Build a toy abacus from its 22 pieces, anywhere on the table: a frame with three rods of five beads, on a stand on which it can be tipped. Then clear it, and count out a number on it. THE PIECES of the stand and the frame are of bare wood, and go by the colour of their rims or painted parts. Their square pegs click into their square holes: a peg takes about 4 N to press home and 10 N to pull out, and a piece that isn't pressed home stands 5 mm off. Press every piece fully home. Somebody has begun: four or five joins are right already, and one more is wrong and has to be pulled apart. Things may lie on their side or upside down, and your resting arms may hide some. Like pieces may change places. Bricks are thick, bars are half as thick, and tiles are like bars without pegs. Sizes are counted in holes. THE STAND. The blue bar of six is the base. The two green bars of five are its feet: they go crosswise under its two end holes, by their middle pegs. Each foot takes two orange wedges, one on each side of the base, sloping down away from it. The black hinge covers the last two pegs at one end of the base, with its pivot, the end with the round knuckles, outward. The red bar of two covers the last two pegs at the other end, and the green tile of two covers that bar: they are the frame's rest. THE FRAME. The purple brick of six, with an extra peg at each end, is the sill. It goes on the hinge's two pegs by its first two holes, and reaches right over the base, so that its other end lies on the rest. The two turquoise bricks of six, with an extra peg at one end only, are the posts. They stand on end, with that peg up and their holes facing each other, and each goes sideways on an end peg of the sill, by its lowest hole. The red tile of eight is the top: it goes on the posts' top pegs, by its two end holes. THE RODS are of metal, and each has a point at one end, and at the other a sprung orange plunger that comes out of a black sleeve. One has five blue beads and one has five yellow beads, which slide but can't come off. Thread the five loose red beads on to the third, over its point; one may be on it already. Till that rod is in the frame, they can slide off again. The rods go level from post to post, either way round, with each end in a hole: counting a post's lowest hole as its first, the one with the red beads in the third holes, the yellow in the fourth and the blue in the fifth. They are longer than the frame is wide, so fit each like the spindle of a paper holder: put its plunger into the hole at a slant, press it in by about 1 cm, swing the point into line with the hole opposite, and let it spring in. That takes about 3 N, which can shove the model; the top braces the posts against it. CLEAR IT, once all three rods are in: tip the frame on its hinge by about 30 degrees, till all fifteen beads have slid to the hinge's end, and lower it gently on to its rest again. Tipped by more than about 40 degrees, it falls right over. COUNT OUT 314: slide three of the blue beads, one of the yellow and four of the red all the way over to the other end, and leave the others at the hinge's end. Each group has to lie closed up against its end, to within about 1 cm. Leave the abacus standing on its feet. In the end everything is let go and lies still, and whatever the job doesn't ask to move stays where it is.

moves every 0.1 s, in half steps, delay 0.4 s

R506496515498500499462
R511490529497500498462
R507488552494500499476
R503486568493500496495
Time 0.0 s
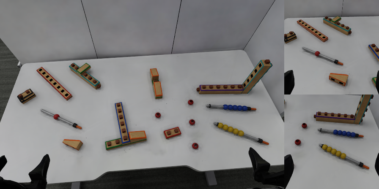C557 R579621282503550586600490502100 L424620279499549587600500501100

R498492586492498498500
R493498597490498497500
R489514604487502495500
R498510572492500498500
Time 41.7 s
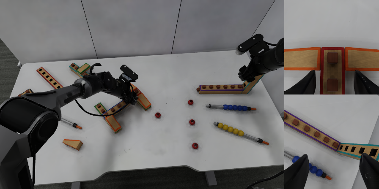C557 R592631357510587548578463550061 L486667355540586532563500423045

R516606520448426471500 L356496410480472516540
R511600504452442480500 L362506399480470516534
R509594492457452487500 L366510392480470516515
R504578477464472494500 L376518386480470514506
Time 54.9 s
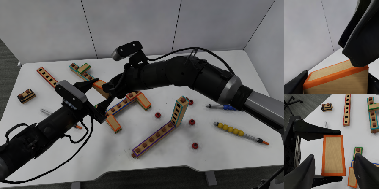C557 R474607325423556530554534577046 L470616329560520577574522437063

R490504506
R499498502499502502460
R500498500499502502460
R502498501500502500468
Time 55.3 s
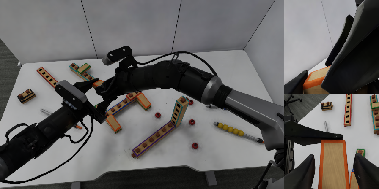C557 R468613327423557530554534577046 L470616329560520577574522437063

R502500501500502500470
R502500501500502500470
R502498501500502500470
hold
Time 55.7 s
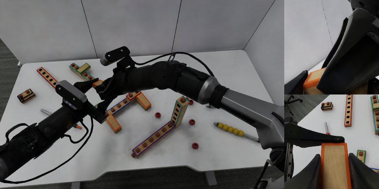C557 R467613327423556530554534577031 L470616329560520578574522437063

hold
hold
hold
L500500500500500500516
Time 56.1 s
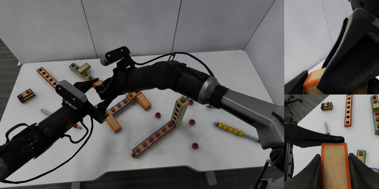C557 R467613327423556530554534577031 L470616329560520578574522437063

L500500500500500500516
L500500500500500500514
hold
hold
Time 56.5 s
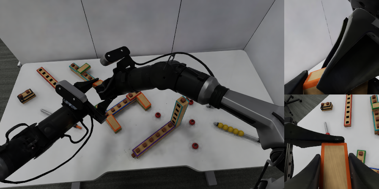C557 R467613327423556530555534577031 L470616329560520578574522437063

hold
hold
hold
hold
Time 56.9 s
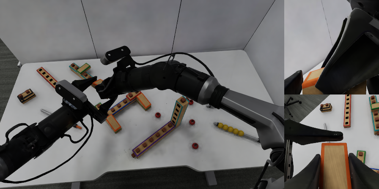C557 R467613328423556531555535576031 L470615329560520578574522437077

hold
hold
L488498489500498500500
L478494478
L463496463503494504500
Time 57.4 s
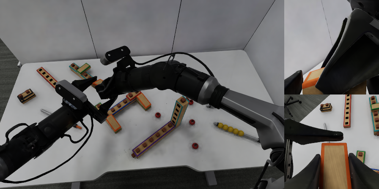C557 R467613328423556531555534576031 L470615329560520578574522437077

L450506454502492508500
R493518508498500495490 L431528475511488529500
R487534515499502490490 L418546499518488549500
R474560529498506483490 L413570529519492568500
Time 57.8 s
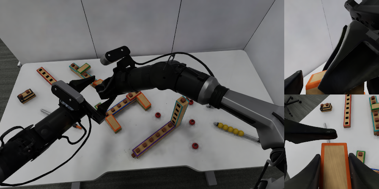C557 R467613328423556531555534576031 L469612327560517578575522437077

R465580538497508477490 L414580543519498577500
R459602548498512471490 L419602542508506576500
R456616553500514468490 L418620536498508572500
R458626559504518465490 L421630518491512561500
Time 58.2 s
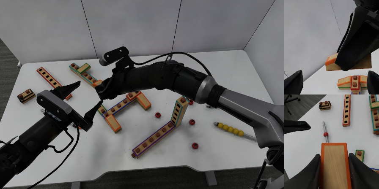C557 R466615329425558531556532577031 L457615324552519583574538445077

R461630561507520467490 L423636502486516554500
R468622557510522471490 L435630484484520541500
R471614552511520476490 L447624472481520533500
R475596544513518482490 L461606464483520522500
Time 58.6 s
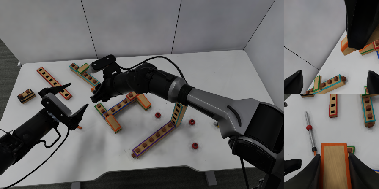C557 R460632336437570534564522573031 L443630331543534584552566446077

R479582537512516486490 L471594463484518516500
R484564521509510492490 L479574463487516511500
R484552507506506497490 L487560465489512508500
R487536502 L497540473492508502500
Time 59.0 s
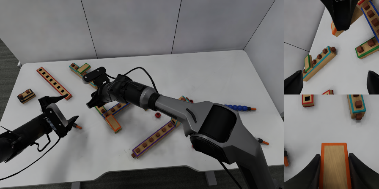C557 R455653344454577543574507567031 L432648330540550577531571437077

R487524499 L502526480493506501500
R488516500 L506516485494504499500
R489514499 L505514487
R491512500 L504514489
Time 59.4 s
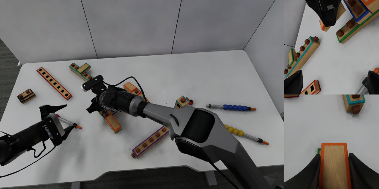C557 R453664346461578548577499564031 L427658326541557571522570432077

R494512499 L503512490
R495510502 L505510491
R495508502 L504508493
R495506502 L503504495
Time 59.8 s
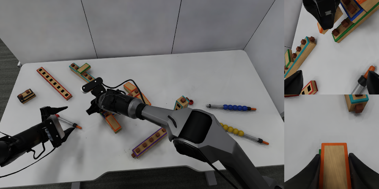C557 R452666346461578549577499563031 L427660325542558570520569431077

R495506502
R496506500
R497504501
hold
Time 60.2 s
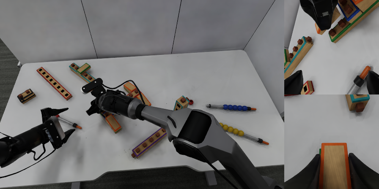C557 R452666346461578549577499563031 L428661324543559569520568429077

hold
hold
hold
R499502497
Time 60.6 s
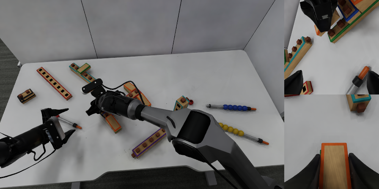C557 R452667346460577550577499563031 L428661324543559568520568429077

R496504495
R494510494
R494514494
R495514497
R498512499
R501508498
R501504498502500501490
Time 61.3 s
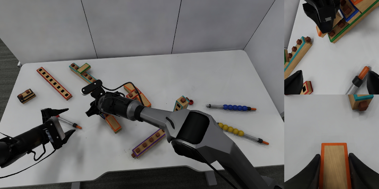C557 R451668345460577549577499563031 L428661324543559568521567429077

R501504498
R501506498
R501504498
R503506499
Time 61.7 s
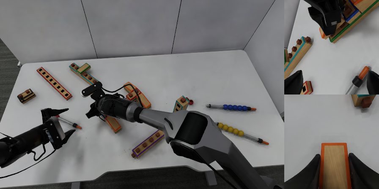C557 R451670345460577550577499563031 L428661324543559568521567429077

R504506500
R504506500
R505506498
R505506498
